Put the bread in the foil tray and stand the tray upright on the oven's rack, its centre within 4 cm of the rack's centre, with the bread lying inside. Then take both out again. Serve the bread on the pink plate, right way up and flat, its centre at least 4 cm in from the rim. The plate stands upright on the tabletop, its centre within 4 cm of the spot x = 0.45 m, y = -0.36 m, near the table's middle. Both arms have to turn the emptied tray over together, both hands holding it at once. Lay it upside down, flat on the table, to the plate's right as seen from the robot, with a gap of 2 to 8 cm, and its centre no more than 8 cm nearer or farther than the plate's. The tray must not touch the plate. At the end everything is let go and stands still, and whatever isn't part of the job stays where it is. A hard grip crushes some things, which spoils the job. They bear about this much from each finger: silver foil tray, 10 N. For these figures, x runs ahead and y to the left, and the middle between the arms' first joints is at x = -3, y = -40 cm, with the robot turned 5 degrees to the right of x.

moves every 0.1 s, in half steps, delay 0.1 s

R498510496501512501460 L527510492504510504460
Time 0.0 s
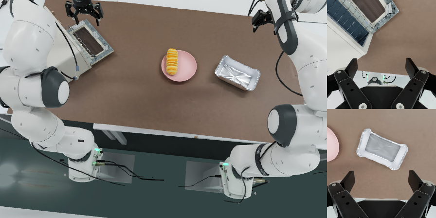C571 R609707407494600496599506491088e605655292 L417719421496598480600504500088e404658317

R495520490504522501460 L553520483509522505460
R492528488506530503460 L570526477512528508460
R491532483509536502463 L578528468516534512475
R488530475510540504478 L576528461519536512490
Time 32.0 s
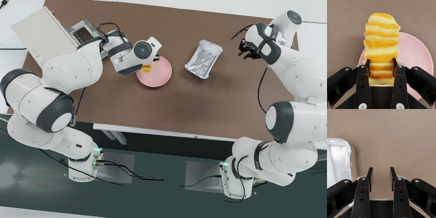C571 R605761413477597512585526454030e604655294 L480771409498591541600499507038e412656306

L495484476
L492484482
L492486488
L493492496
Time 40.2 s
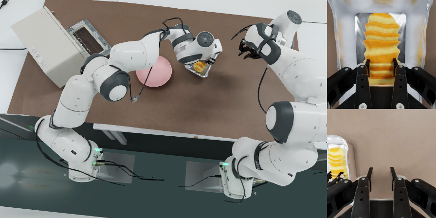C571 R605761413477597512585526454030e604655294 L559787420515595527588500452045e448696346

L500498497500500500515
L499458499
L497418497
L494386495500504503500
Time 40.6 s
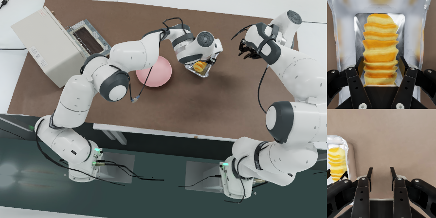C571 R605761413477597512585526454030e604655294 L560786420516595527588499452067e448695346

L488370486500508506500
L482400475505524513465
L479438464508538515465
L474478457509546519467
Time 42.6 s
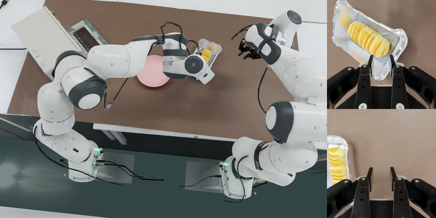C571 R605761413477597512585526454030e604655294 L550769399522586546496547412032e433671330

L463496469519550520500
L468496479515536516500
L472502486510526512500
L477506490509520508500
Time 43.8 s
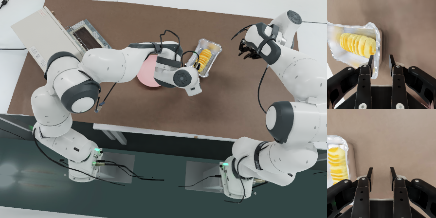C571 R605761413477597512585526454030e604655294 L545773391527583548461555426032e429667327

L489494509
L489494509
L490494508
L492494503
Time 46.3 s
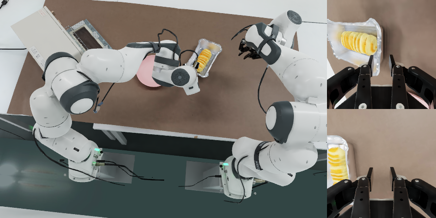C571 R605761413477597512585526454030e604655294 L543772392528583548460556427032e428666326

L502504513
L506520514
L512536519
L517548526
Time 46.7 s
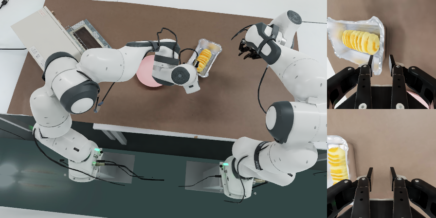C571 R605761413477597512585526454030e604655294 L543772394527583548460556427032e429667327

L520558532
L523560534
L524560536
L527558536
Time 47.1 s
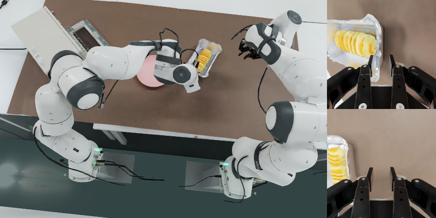C571 R605761413477597512585526454030e604655294 L544779397526584547459554426032e432671331

L527554536
L524538527504498496500
L521522519504498496500
L516508512504498496500
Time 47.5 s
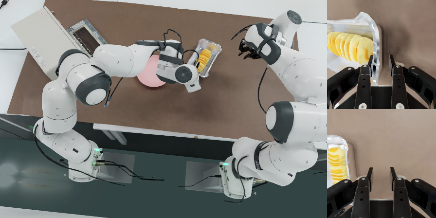C571 R605761413477597512585526454030e604655294 L546787400525585547459553426032e435675335

L513500509504498496500
L509498508506498497480
L506500508506498497480
L505502507503498497481
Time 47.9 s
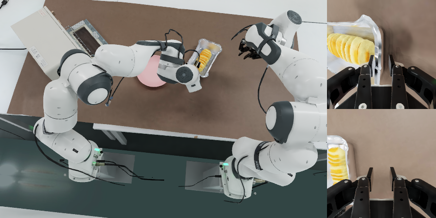C571 R605761413477597512585526454030e604655294 L547787401526584548460554426022e436676336

L504504504
L503506503
L501506501
L500504500
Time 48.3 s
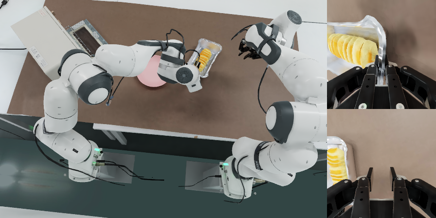C571 R605761413477597512585526454030e604655294 L548787402526583549461555427011e436677337

hold
hold
hold
hold
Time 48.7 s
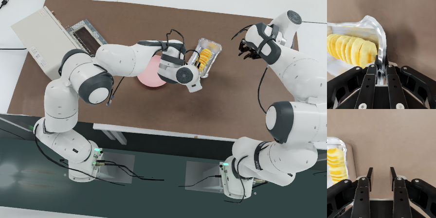C571 R605761413477597512585526454030e604655294 L548788402526583549461555426011e436677337

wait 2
L499494499
L499488499
L499476499
L497462497
L497442497
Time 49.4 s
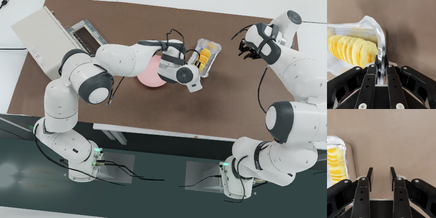C571 R605761413477597512585526454030e604655294 L549787402527583549461556427011e436677337

L493426496
L487438496
L483456498
L481478494
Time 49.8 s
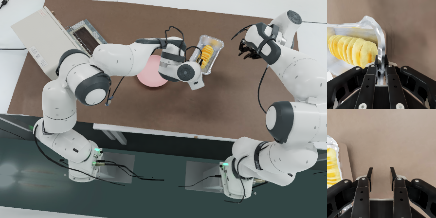C571 R605761413477597512585526454030e604655294 L550779402528582550462557427011e435675335

L481492491497502506500
L481496491497502506500
L481496491497502506500
L483496492
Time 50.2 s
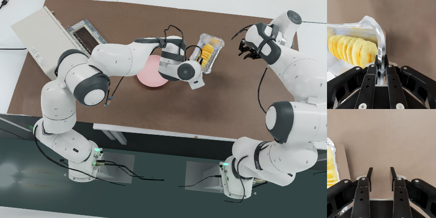C571 R605761413477597512585526454030e604655294 L550778403528582550462557427011e434674335

L484494494
L490492496
L494494497
hold
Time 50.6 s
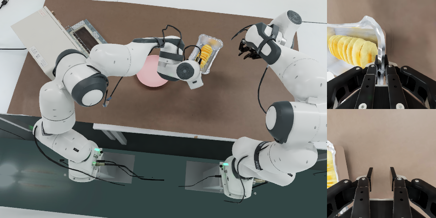C571 R605761413477597512585526454030e604655294 L548777402526583549460556427011e433673334

hold
L503504500
L504504501
L504502501
L504502501
L504502501
L504502501
L504502501
L504502501
L504502501
L504502501
L504502501
L504502501
L504502501
L480494519499490499500
L458486537499480499500
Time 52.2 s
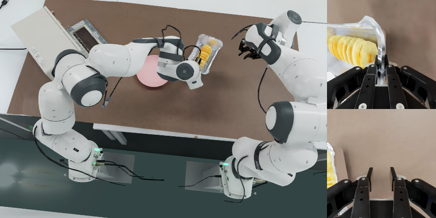C571 R605761413477597512585526454030e604655294 L547777401526583549460555427011e433672333

L434478554500472500500
L440476548501476499500
L433468547503474500500
L424464544503472500500
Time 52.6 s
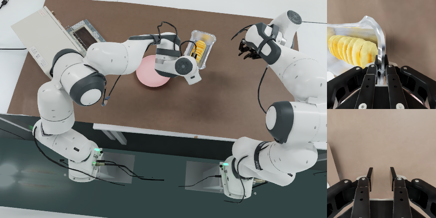C571 R605761413477597512585526454030e604655294 L541776408521584550468554422011e431672334

L413462548503468500500
L427466536503474500500
L419468535503472500500
L412470534503470500500
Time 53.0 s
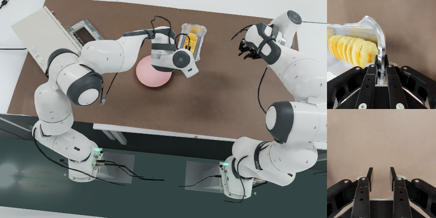C571 R605761413477597512585526454030e604655294 L533773416515584553478555419011e429670333

L404470537503466500500
L422472526503472500500
L418474525503470500500
L410474524501466501500
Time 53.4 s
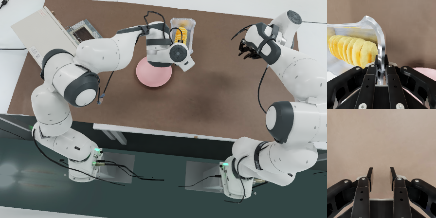C571 R605761413477597512585526454030e604655294 L523770422507584554490555417011e427668331

L408476524501464501500
L401474526503460500500
L395474526503456500500
L407478518503462500500
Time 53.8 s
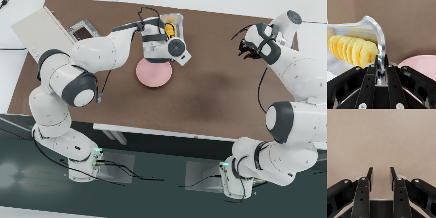C571 R605761413477597512585526454030e604655294 L512768428497584554504554416011e425667330

L404480516503460500500
L399480513503456500500
L414482508503462500500
L410482507503460500500
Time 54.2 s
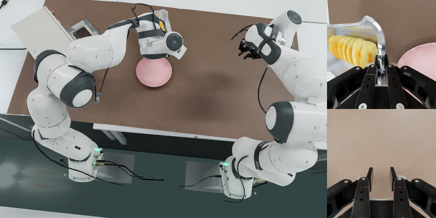C571 R605761413477597512585526454030e604655294 L500767432486584552521554419011e423666329

L404482507503456500500
L420484505503464500500
L415484507504460498500
L408484508504454498500
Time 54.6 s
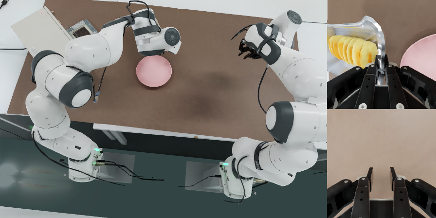C571 R605761413477597512585526454030e604655294 L489766433476584548535554424011e422665328

L425484505506464500500
L420482508504460501500
L413482507504456501500
L400482509503448500500
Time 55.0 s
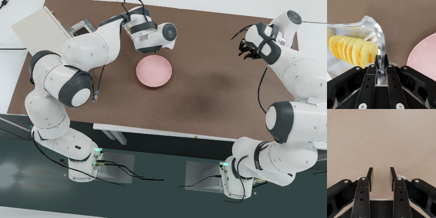C571 R605761413477597512585526454030e604655294 L478766435466584543549555432011e421665328

L393484513504444498500
L392484515504442498500
L393486516506442500500
L400488517504442501500
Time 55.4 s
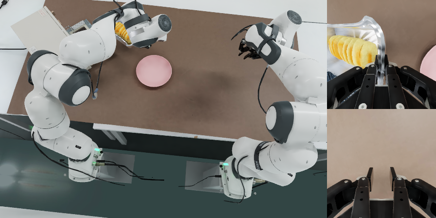C571 R605761413477597512585526454030e604655294 L463765436456584533566555448011e420665329

L406492517503442500500
L412498522503442500500
L415500525503442500500
L418504528503442500500
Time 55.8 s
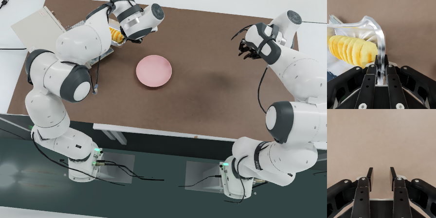C571 R605761413477597512585526454030e604655294 L449763437448583519577555469011e419666332

L421504530503442500500
L419504532503442500500
L419504532504440501500
L415506534503440500500
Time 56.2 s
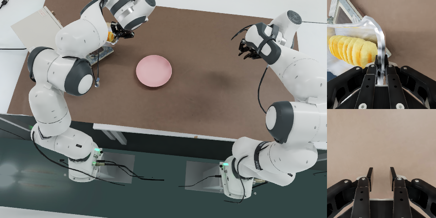C571 R605761413477597512585526454030e604655294 L437764440445583504583555491011e418670338

L411506535503440500500
L407508537504442498500
L405508538504444498500
L429506530504456498500
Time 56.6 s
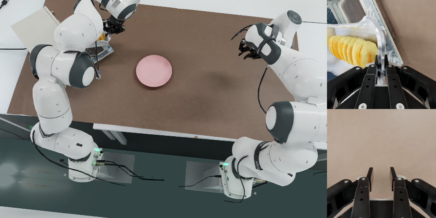C571 R605761413477597512585526454030e604655294 L424765444447584489583554515011e417674345

L432506527503460500500
L429506524503458500500
L423504519504458501500
L420504519504460501500
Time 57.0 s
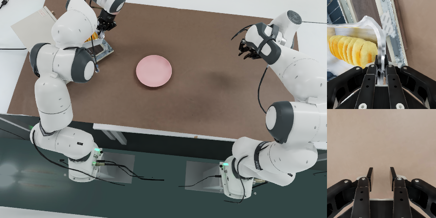C571 R605761413477597512585526454030e604655294 L413766447452585479579553531011e414679350

L436502514504470501500
L447500508501474501500
L455498502501478501500
L460496499502480504500
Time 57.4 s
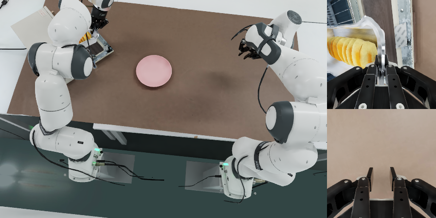C571 R605761413477597512585526454030e604655294 L404767449456586473575552542011e411681353

L462496500502484504500
L470498500502486504500
L472500498503488503500
L473500497503488503500
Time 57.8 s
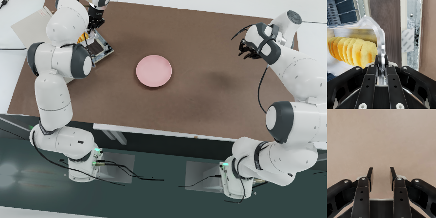C571 R605761413477597512585526454030e604655294 L400767449457585471572552546011e410682354

L470502497501488501500
L469502496500488503500
L469502496500488503500
L474502495502490504500
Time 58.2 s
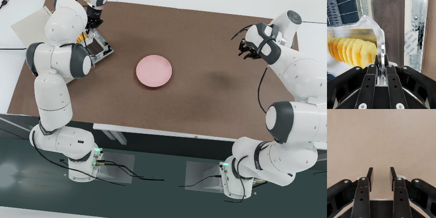C571 R605761413477597512585526454030e604655294 L398767449458586470571552548011e409682354

L480500498502492504500
L484500496503492503500
L486500498503492503500
L486500498503494503500
L486500498502494504500
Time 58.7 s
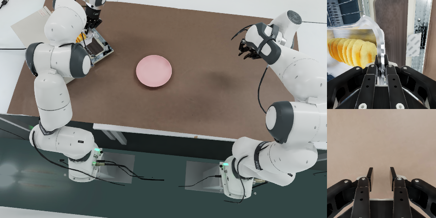C571 R605761413477597512585526454030e604655294 L397767448458585469570552549011e409682355

L487500496
L491500498
L494500497
hold
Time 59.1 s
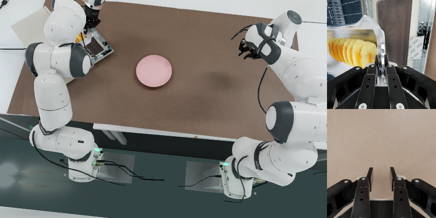C571 R605761413477597512585526454030e604655294 L395767448458585469569552551011e409682355

hold
hold
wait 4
L500498500500500500518
L500498500500500500518
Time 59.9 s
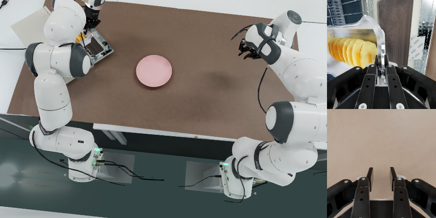C571 R605761413477597512585526454030e604655294 L395768448458585469568553551012e409682355

L500498500500500500517
hold
hold
hold
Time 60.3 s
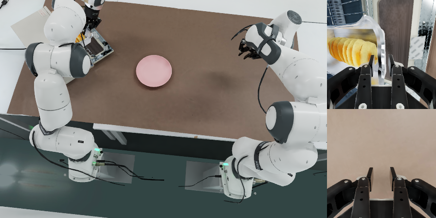C571 R605761413477597512585526454030e604655294 L395768448458585469568553551029e409682355

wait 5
L504488504
L509476508
L516466512
L521462516
L519474515
L516488512
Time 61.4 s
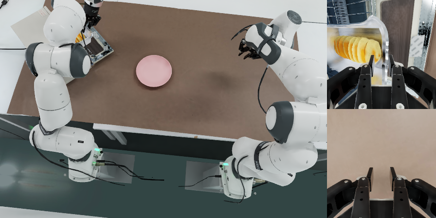C571 R605761413477597512585526454030e604655294 L396763449458585469568553552029e409682355

L510500509
L507506507
L505508507
L503504506
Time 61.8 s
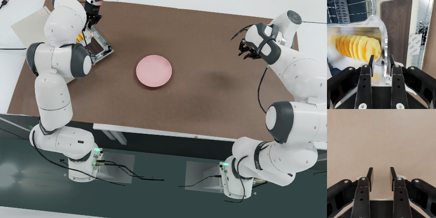C571 R605761413477597512585526454030e604655294 L397762449458585469568553552029e409682355

L502500504
hold
hold
hold
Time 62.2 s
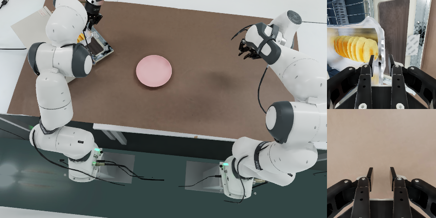C571 R605761413477597512585526454030e604655294 L398762450458585469568553551029e410684356

hold
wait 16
L495512493
L491522489
L485532487499500501500
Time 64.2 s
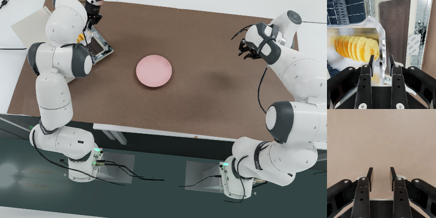C571 R605761413477597512585526454030e604655294 L397762450458585468568553550029e410683356

L483538489
L487530494
L492518500
L497508503
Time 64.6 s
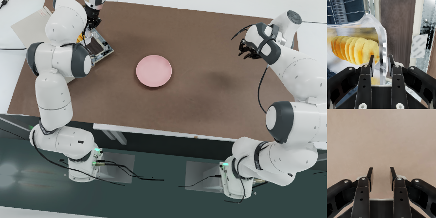C571 R605761413477597512585526454030e604655294 L395767447457584466568555549029e409683355

L497502506
L499502507504500501481
L499502507504500501481
L499502507504500501483
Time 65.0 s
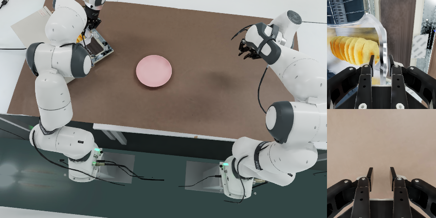C571 R605761413477597512585526454030e604655294 L395767447457584467568554549020e409682355

L497502503
hold
hold
hold
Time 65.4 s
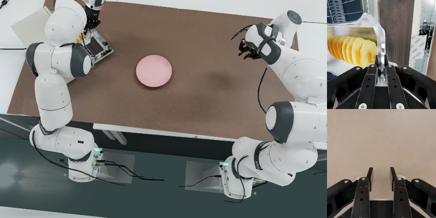C571 R605761413477597512585526454030e604655294 L395768448457584468568554550011e409682355

hold
hold
hold
hold
hold
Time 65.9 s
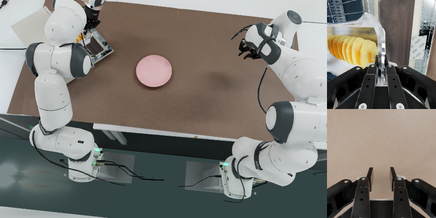C571 R605761413477597512585526454030e604655294 L395768448457585468568553551011e409682355

hold
L499496501
L499492501
L500488500
